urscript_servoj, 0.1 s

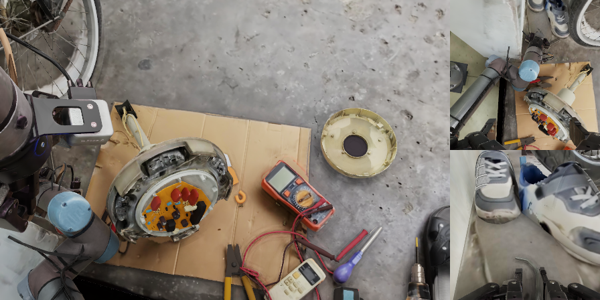R joints -20 -164 -45 -10 101 -188, 436 617 15, 9 78 -62, 99 -12 0, 22. L joints -78 -83 -67 -118 95 93, 410 281 533, 2 9 -100, 98 18 4, 88. Camera 338 9 1035, 36 16 -92, 40 -92 0
servoj([-0.3550, -2.8575, -0.7869, -0.1754, 1.7586, -3.2830]) # right
rq_move(190) # right
servoj([-1.3541, -1.4502, -1.1613, -2.0629, 1.6601, 1.6187]) # left
rq_move(0) # left

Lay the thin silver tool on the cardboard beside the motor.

servoj([-0.3467, -2.8293, -0.8443, -0.1385, 1.6993, -3.2349]) # right
rq_move(254) # right
rq_move(1) # left
